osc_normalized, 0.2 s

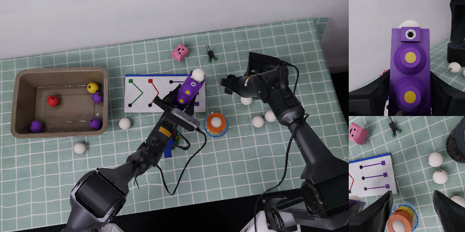R 376 -221 160, 27 9 -96, -27 -95 -16, 56. L 389 -66 142, 79 -61 -9, -61 -76 -21, 49. Camera 123 6 1002, 22 -3 -97, -14 -99 0

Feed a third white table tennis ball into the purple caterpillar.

[-0.053, -0.084, -0.095, -0.067, 0.021, -0.023, -0.12, 0.000, 0.000, 0.000, 0.000, 0.000, 0.000, 0.24]
